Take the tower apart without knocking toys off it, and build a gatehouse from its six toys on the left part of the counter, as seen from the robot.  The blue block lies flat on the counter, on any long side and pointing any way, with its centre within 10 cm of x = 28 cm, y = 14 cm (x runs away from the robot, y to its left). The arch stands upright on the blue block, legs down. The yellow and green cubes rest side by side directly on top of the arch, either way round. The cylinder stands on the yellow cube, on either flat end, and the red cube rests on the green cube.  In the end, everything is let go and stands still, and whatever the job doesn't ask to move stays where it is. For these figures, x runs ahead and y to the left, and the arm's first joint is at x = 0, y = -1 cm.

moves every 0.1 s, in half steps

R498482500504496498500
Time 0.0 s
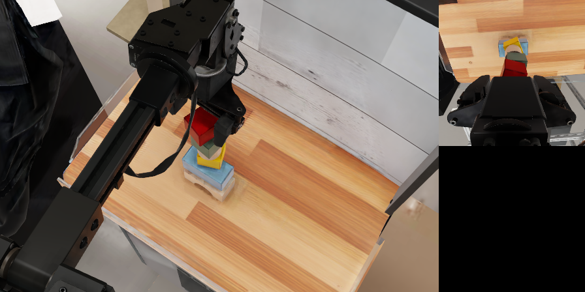C569 R494652314494599486420504560056

R494464497508490499500
R498462498510458499500
R502462496512426497500
R504468498510420497500
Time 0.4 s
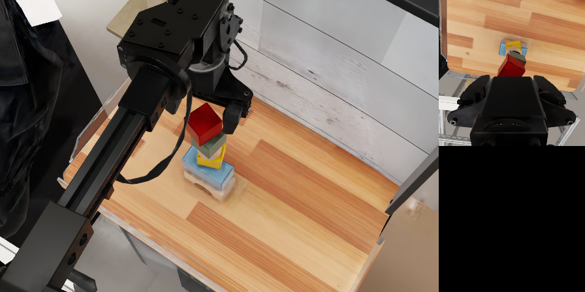C569 R495646314499600492404501529056

R502470502512420499500
R498476500514420499500
R496480496514422501500
R496494498514420501500
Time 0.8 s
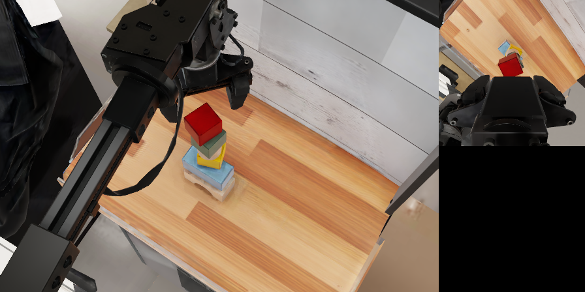C569 R496641314502600501405502467056

R500508498512420499500
R500530500500450504500
R502546504491478507500
R502536502491490505500
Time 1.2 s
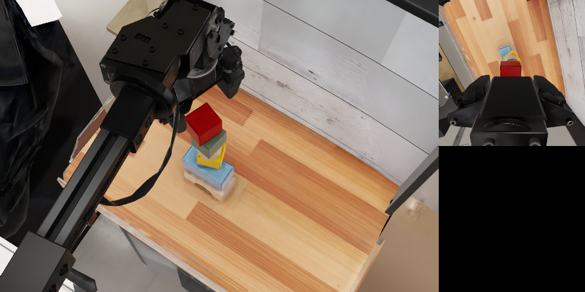C569 R495645315500600503421502439056

R500520498494498503500
R502508498
R502506498
R500504498
R500504498
R502504498
R500504498
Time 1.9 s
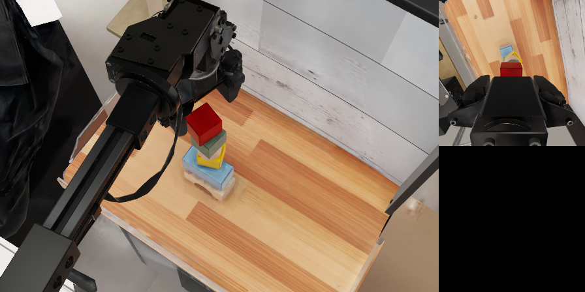C569 R495646315500600502422501438056

hold
hold
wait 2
R500516500
R502532500
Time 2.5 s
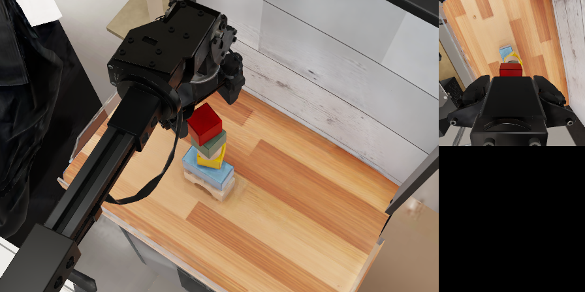C569 R495648315500600502422501438056

R500540498
R500542498
R500530498
R500518498
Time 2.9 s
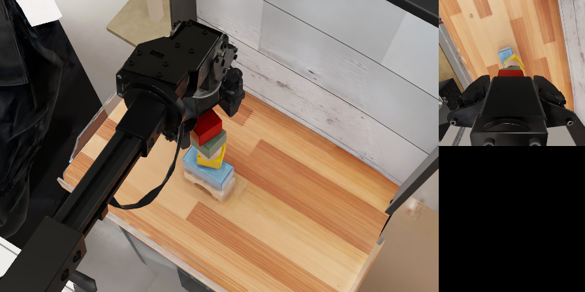C569 R496655315499600502422500438056

R500506498500500500463
R500502498500500500463
R500500500500500500477
R500500500500500500489
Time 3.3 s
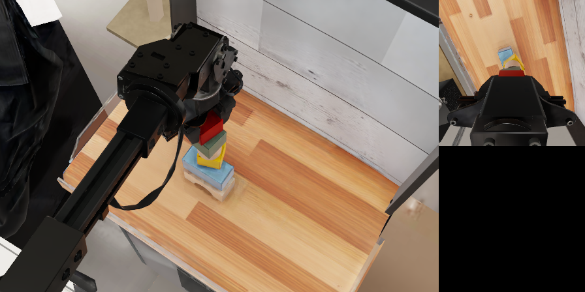C569 R496656315499600502422500438031

R500500500500500500489
R500498500500500500489
R500466500504502498490
R500430500510506497490
R511428493508528497490
R523434490506548499490
R562484477498554500490
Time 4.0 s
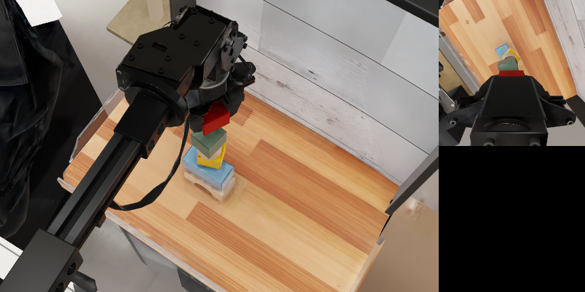C569 R499647313500600504410502455031

R597528471492554499490
R602558461494558499490
R594580458494560501490
R573594466498560504490
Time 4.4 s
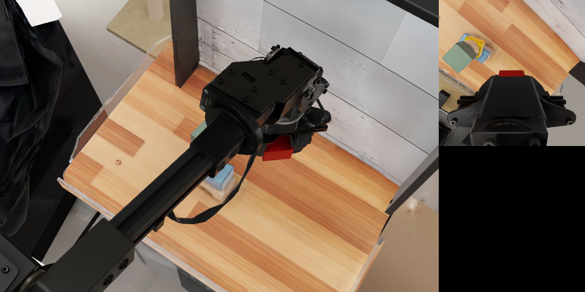C569 R517657308501600504400501494031

R553608473499560506490
R530614479498558504490
R513614487496556504490
R503596492496552504490
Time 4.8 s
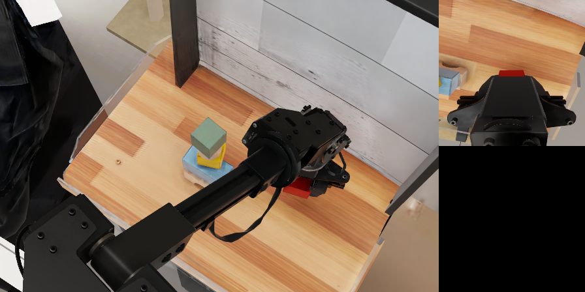C569 R524679305502600504406501535031

R498580496498552504490
R496556498498534502490
R496540498498516502490
R500520498498508502490
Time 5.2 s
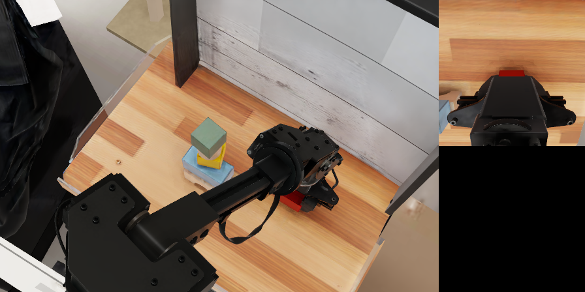C569 R523690304501600503416500554031

R498506498
hold
hold
hold
R502504502
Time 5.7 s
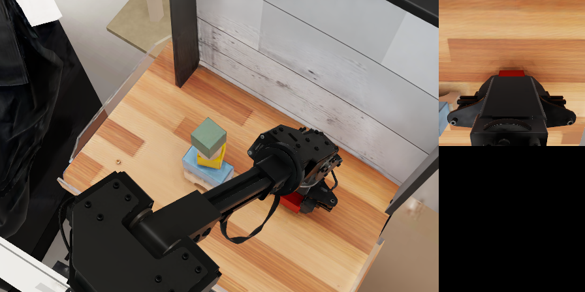C569 R523690304501600503416499555031

R502510502500500498490
R502512500
R500510500
R500508500500500500514
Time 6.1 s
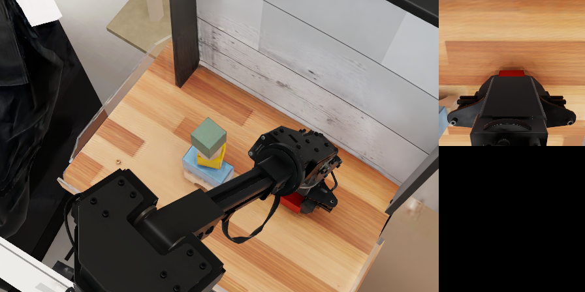C569 R524692304502600503416500555033

R500504500500500500513
R500502500500500500508
hold
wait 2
R505462507503498494510
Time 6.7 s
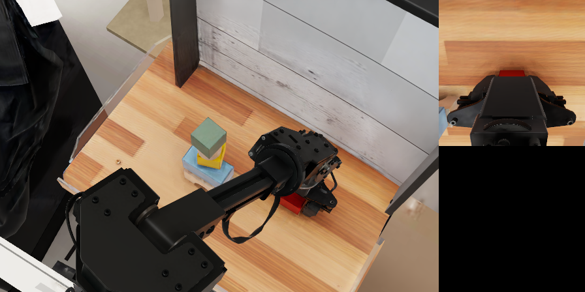C569 R524692304502600503416500555044

R509426513505496490510
R505398509505500492506
R502378504503504494500
R493368507503506494500
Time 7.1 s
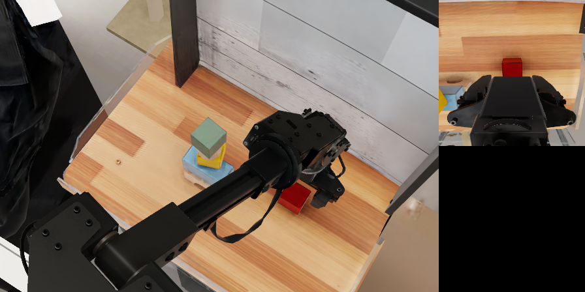C569 R523675304502600503419500558052

R479366508503506494500
R454374516505506494500
R431384526504504496500
R405414532504500496500
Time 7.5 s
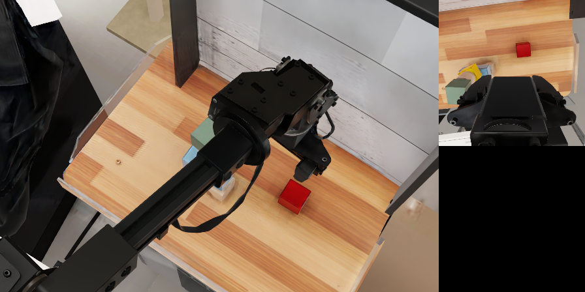C569 R514653307503600504424499565052

R392442535504500496500
R405480532502498498500
R425512527502496498500
R457542514494498501500
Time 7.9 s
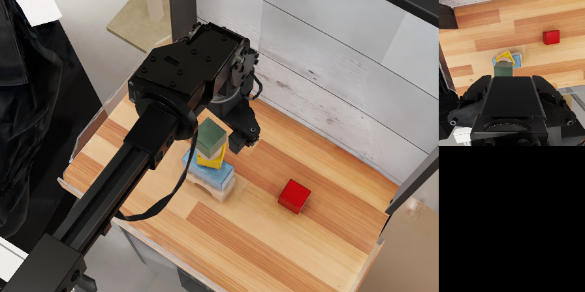C569 R499651312503600505426499567052

R481558508490496503500
R494538503492498501500
R496516500
R496500502
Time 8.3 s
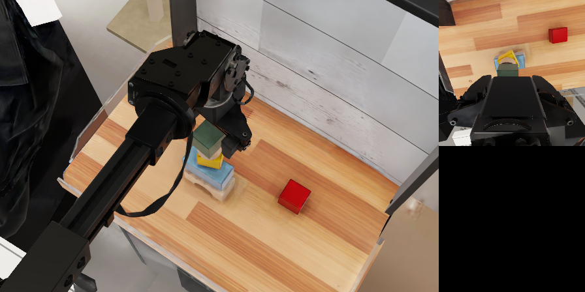C569 R498656313501600502426499567052

R496498502
R496500502
R496500502
hold
hold
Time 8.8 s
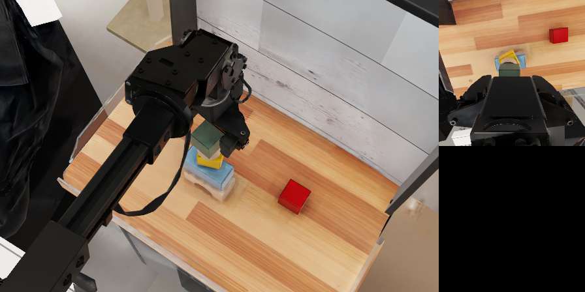C569 R497656313502600502425500567052

hold
hold
R498512502
R496524504
R496530502
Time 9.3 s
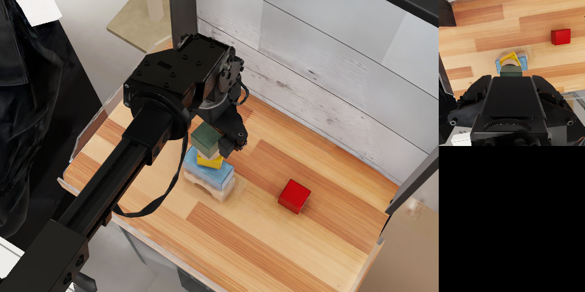C569 R497659313503600503425500567052

R498532500
R498524498
R498516498
R500508500500500500466
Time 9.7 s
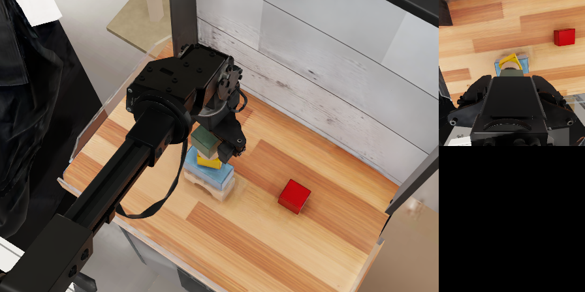C569 R497662313503600503425500567046

R500504500500500500466
R498502500498500502480
R500502500498500500491
R500502500498500500492
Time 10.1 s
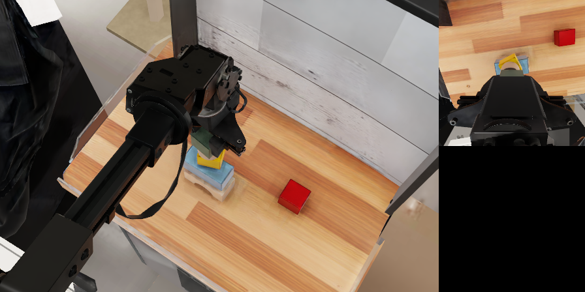C569 R497663313503600503425500567028

R498502500500500502492
R500468500506500501490
R504432500510500501490
R513436491510496499490
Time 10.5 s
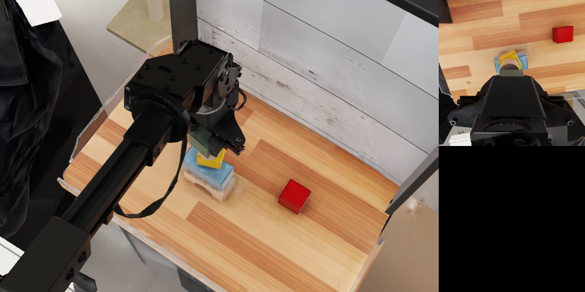C569 R496659313503600503425500566028

R522446484508494497490
R544486454502496498490
R569516430500496496490
R573562422496498500490
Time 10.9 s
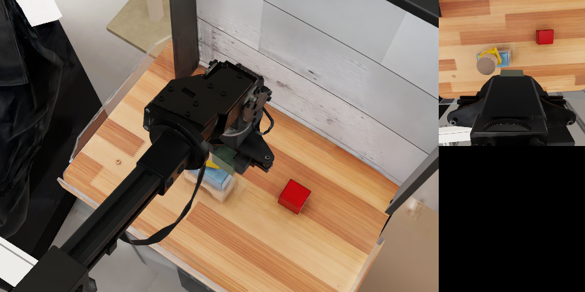C569 R504658304503600504420500560028

R569600424493500505490
R552608440495500508490
R536612455497502506490
R519598472500500504490
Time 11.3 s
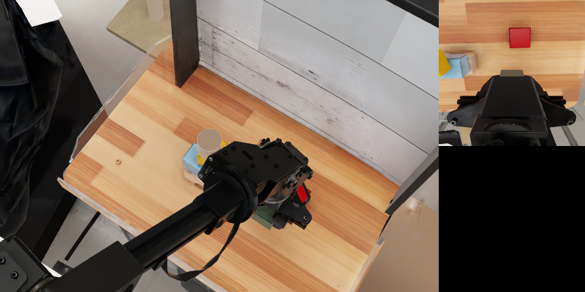C569 R514679295503600503417501556028

R508582481498498504490
R503558490
R501540492500498504490
R503518494
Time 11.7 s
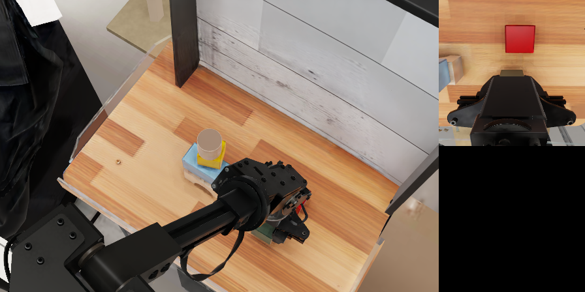C569 R515690294502600502416500554028

R502506496
R504500496
R504500496
R504500498
R502498498
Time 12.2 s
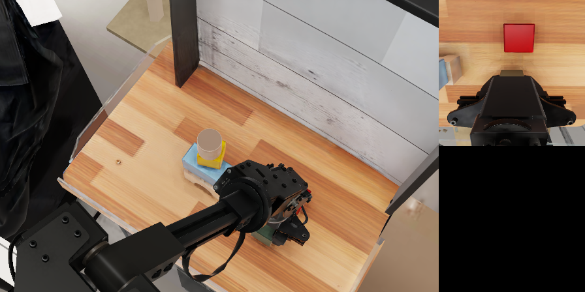C569 R515690294501600502416500554028

R502498498
hold
hold
hold
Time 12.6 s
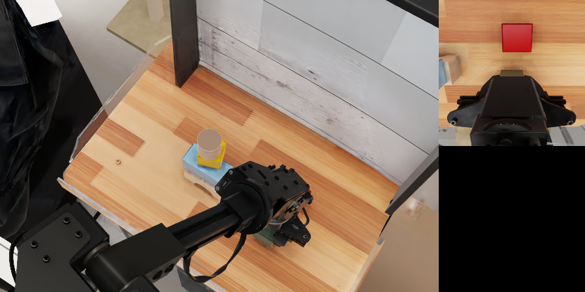C569 R515690293501600502416500555028

hold
R500506498
R500510498
R500512498
R498512498
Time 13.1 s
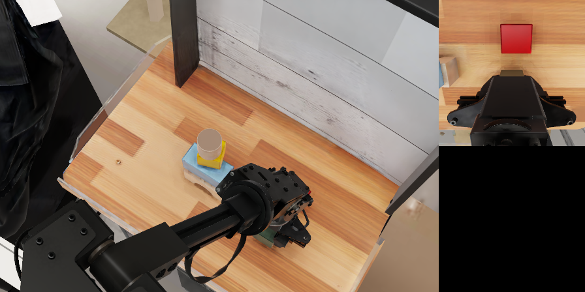C569 R515691293502600503416500555028

R498506498498502500516
R498502500498502500516
R500502500500500500510
hold
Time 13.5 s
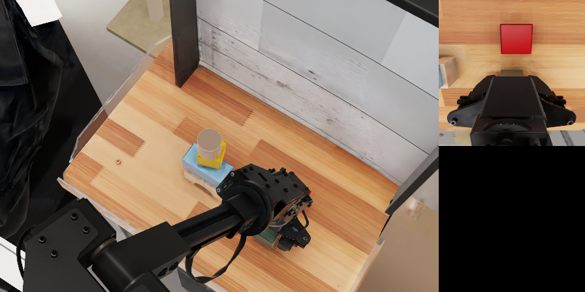C569 R515692293502600503416500555042

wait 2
R506470505502500496510
R513438509505500490510
R507414511505498492505
R497396510503496494500
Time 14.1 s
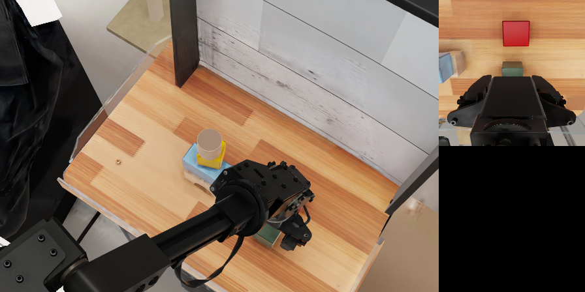C569 R515683293501600503417500555052

R490384519505498494500
R482380526505500494500
R463392549505496494500
R446406565504494496500
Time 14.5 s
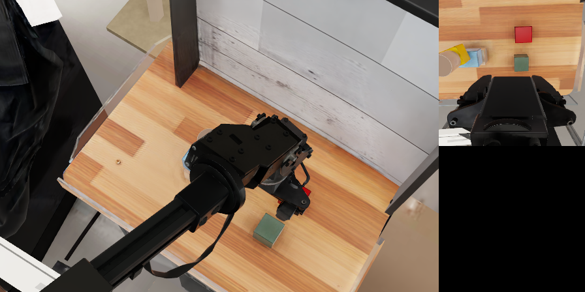C569 R510662299502600504418500558052

R435452575498492500500
R433490578494492501500
R440514567496494504500
R449526556500494504500
